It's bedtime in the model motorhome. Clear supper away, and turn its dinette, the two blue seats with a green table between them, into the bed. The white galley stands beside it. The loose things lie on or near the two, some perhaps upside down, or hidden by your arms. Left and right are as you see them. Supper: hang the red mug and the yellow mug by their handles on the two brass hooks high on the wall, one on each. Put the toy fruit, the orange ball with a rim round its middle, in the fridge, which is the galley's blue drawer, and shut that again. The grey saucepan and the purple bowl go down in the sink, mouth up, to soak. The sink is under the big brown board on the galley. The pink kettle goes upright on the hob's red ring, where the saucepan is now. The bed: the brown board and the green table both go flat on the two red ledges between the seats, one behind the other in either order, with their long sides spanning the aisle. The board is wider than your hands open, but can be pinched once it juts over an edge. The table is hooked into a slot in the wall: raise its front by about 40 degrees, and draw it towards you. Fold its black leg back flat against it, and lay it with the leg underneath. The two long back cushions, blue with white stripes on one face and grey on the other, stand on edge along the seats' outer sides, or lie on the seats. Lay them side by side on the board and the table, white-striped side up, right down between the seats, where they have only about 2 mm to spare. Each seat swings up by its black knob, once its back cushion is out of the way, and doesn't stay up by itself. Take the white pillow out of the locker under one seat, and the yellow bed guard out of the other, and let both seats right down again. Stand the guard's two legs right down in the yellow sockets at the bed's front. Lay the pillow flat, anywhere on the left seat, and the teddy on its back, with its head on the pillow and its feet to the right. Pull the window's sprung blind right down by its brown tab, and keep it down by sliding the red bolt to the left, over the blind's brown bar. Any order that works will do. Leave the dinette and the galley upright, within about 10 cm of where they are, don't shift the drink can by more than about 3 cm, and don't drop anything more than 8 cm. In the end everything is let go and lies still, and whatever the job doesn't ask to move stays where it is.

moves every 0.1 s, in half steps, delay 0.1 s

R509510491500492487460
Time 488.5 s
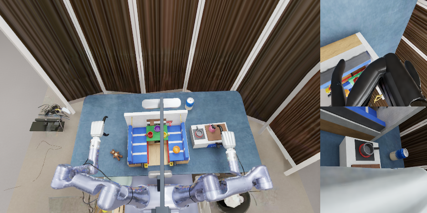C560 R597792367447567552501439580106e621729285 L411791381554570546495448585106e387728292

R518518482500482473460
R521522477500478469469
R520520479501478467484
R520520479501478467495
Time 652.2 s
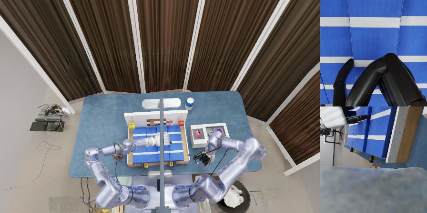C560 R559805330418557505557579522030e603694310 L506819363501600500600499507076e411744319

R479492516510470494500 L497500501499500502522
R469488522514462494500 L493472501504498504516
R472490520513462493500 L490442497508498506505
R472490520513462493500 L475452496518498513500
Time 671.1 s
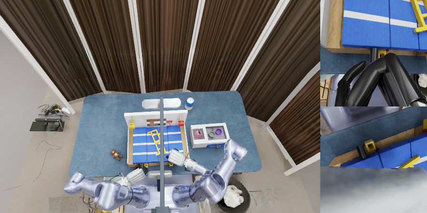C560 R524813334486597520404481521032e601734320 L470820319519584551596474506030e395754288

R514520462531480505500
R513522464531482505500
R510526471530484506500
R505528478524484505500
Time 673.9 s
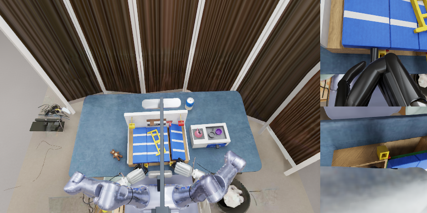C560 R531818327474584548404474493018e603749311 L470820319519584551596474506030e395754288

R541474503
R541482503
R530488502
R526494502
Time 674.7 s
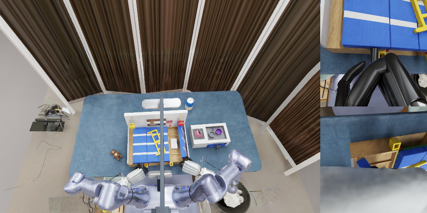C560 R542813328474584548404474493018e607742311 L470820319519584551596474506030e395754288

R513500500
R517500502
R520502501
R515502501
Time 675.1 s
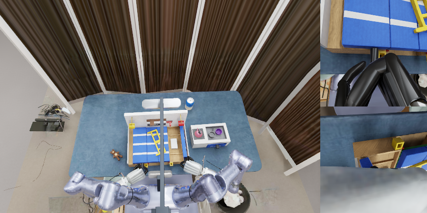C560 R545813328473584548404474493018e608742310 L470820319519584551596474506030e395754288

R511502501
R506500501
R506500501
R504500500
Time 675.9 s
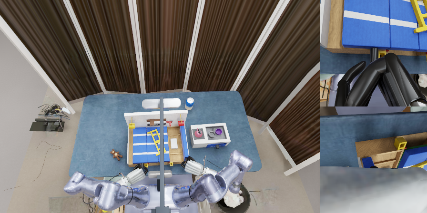C560 R546813328474584548404474493018e608742310 L470820319519584551596474506030e395753289

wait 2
L514478521485494499540
L527456540468488497540
L532444552465488494540
L533450550465488494538
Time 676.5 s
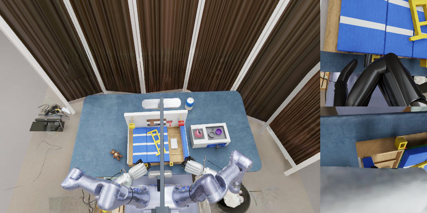C560 R546813328474584548404474493018e608742310 L473814324518590539595474516070e393747294

L533458550467486495524
L533464550467484495509
L532474552470482494500
L532480552470480492500
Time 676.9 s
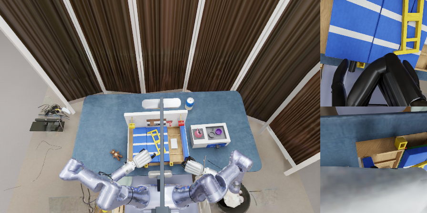C560 R546813328474584548404474493018e608742310 L479807335518597518591477534099e394736303

L532488552471478490500
L532490552473478491500
L533492550473478491500
L535492551474476489500
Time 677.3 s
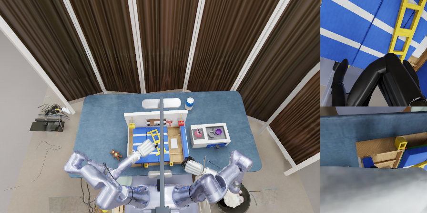C560 R546813328474584548404474493018e608742310 L484805346522598501582481554099e399733311

L539496551474476489500
L543496553475476492500
L549502554479476494500
L557506551482476495500
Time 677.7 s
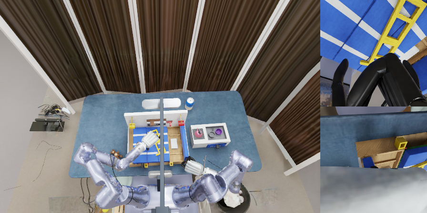C560 R546813328474584548404474493018e608742310 L492806357529595486569489571099e409731321

L548506538487482496500
L554508531492486498500
L559518530495484502500
L569520528495484502500
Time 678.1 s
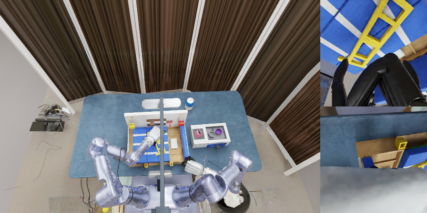C560 R546813328474584548404474493018e608742310 L502808365533593482559495581099e423732329

L546514516496490500500e566506520
L545516513497488501500e570510513
L551526519497484505500
L563528514496484503500
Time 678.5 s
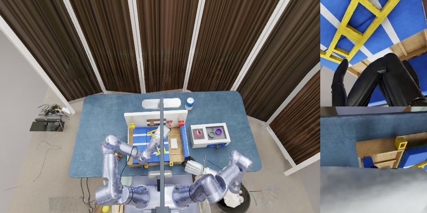C560 R546813328474584548404474493018e608742310 L512812369533593482550499587099e438735333

L545520509499488502500
L531522500500488500500
L526524497500486500500
L523524494500488500500
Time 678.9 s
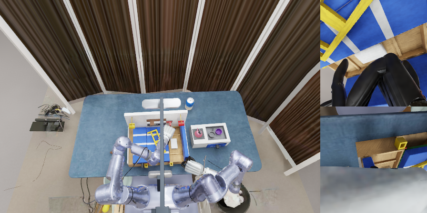C560 R546813328474584548404474493018e608742310 L521817370534593485541500591099e451740332

L518518496500490500500
L513514497500492500500
L513510497500494500500
L510510498500494500500
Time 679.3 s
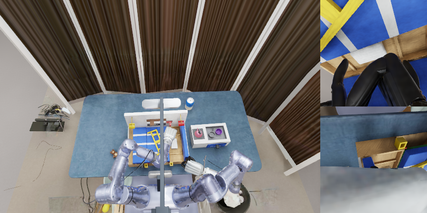C560 R546813328474584548404474493018e608742310 L524820369535593486535500594099e458744330

L510510498500494500500e530496495
L510510498500494500500e532494494
L509508500
L504504500
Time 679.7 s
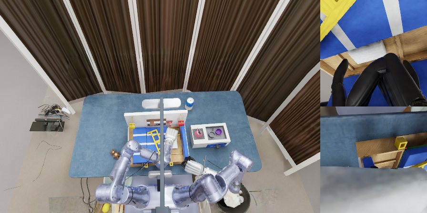C560 R546813328474584548404474493018e608742310 L526822369536592487532500595099e462744329

hold
hold
hold
L499516488
L501532476501498503500
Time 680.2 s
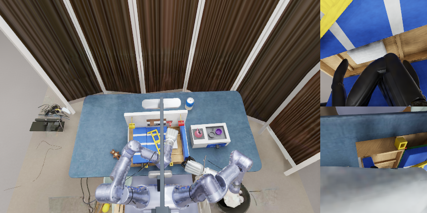C560 R546813328474584548404474493018e608742310 L527823368536592488532500595099e464745328

L499540479
L502538492
L500522500500500500460e511500496
L498508499500500500460e508492502
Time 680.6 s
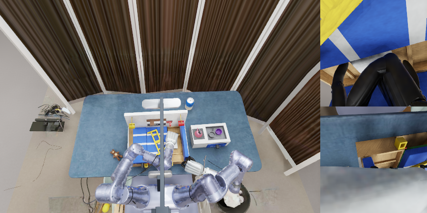C560 R546813328474584548404474493018e608742310 L527830365536593488531500595092e466749326

L498498504502502501460
L499498502500500500460
L502498501500500500460
L501484507
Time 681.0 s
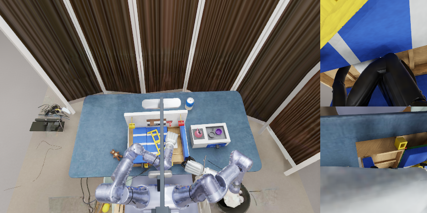C560 R546813328474584548404474493018e608742310 L527831365535593488531500595085e467748326

L499470515
L499460520
L499460520
L501476512e502472510
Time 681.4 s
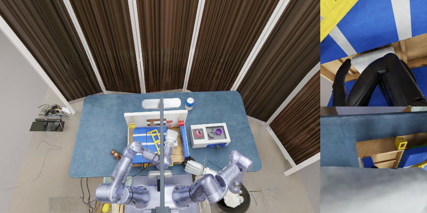C560 R546813328474584548404474493018e608742310 L526825368535593488531501595085e466745328

L500490504e506482505
hold
hold
hold
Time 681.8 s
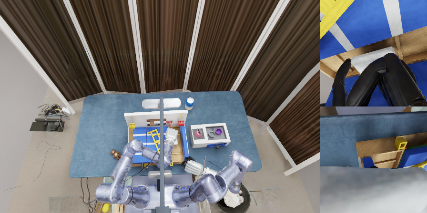C560 R546813328474584548404474493018e608742310 L526823369535593488531500595085e465741330

hold
L491476504500512500490
L480452508500524500490
L456444512503522499490
L443450507500518500490
L460472504500510500490
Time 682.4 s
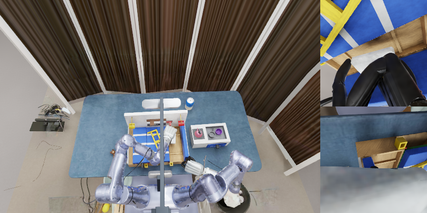C560 R546813328474584548404474493018e608742310 L521814369534593483544500590085e455733334

R487500498 L456484498
R476500499 L441492484
R465500498 L424492486
R476500499 L452494494
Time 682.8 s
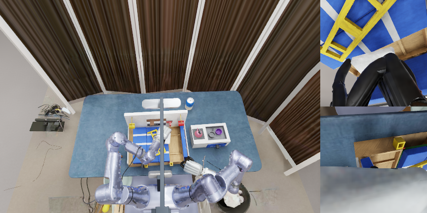C560 R544813328475584548403475494018e608742310 L511811368533593482547500588085e444729335

R479504498 L453496492
R472506497 L439494487
R465508498 L421494487
R479506498 L452496494
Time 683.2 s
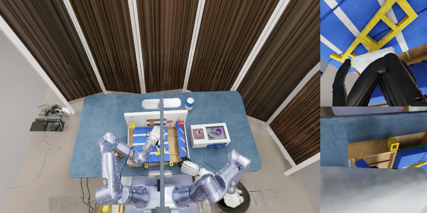C560 R539813327475584548404474494018e606743311 L500810365533593482547500588085e434727333

R479510498 L453500492
R471516499 L442500486
R468520497 L423504484499496502490
R480512499 L454502490
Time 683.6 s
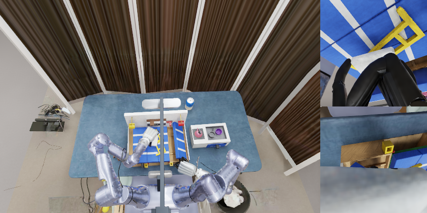C560 R535815327474584548404474494018e605746312 L489809363533593483547500588085e424725330

R483516498 L454506490
R479522498 L442506486500498500490
R474526498 L423512484499494502490
R485518499 L454508490
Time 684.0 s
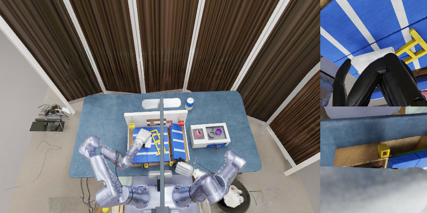C560 R531818327474584548404474493018e603749312 L478810360533593483545500589085e415724326

R489516499 L460510491
R489518499 L461510489500498500490
R489520499 L452514489
R491516500 L464510491
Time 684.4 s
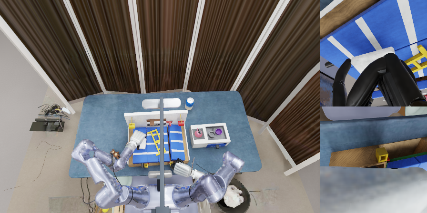C560 R529821327474584548404474493018e601752311 L469812358534593484544500590085e408724321

R494514499 L470508494500498500490
R496510500 L481506497
R496510500 L489510499
R496510500 L496514500
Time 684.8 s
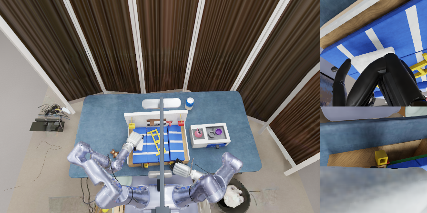C560 R528823327474584548404474493018e601754311 L464814357534593484543500590085e404724318

R496512500 L496518498
R496512500 L498516499
R496512500 L497516501
R496512500 L497516501
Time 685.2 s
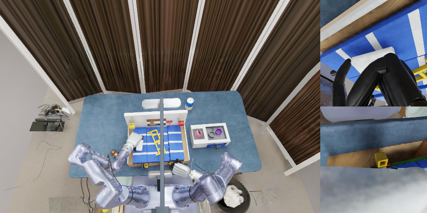C560 R527825327474584548404474493018e600755310 L464817357534593484543500590085e404726318

R498508499 L498510499
R498504499 L498504499
hold
hold
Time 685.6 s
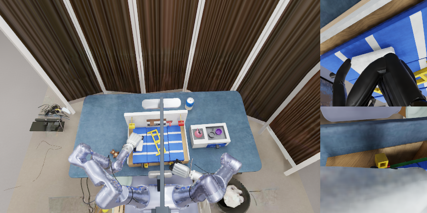C560 R527826327474584548404474493018e600756310 L464818357534593484543500590085e404728318

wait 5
R500500500500500500524 L501500498500498500515
R500500500500500500524 L501500498500498500515
R500500500500500500513 L503500499500500500511
R500500500500500500505
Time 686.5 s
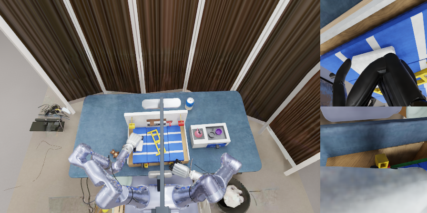C560 R527826327474584548404474493029e600756310 L463818357534593484542500591087e404728318

hold
hold
hold
R500472491501502498537 L491470500
R503442481502506496537 L481440497501502503500
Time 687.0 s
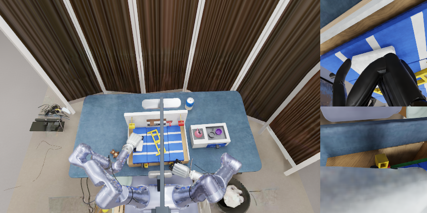C560 R527825326475584549403475494039e600755310 L463818357534593484542500591088e404727317

R483446503499512493519 L455452495504504509500
R462462526498518490506 L436480490507506513500
R453466537499520488500 L420498485505506516500
R469478522499512493500 L445500488504504511500
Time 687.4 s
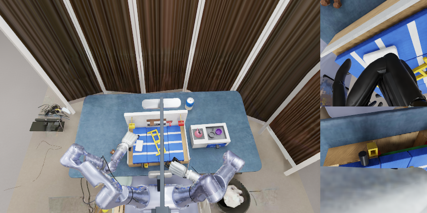C560 R522815328486584552402481503063e602751312 L455810355527595486546500589088e399717313

R465484525498506495500 L446502491501504507500
R456482538502506492500 L434506489498506508500
R447474543501508494500e477504520 L415508491499504511500
R465486525498506495500e486504511 L443506494500502509500
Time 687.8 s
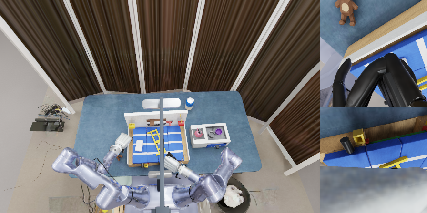C560 R515811336494584554401487510063e599750315 L443810353522596486550501587088e395712306

R469496527498492499500 L445518499494502504466
R467504539501480498500 L442528500486502493466
R467502553506478496500 L419534504485502499489
R478500534505486498500 L445522503492502503500
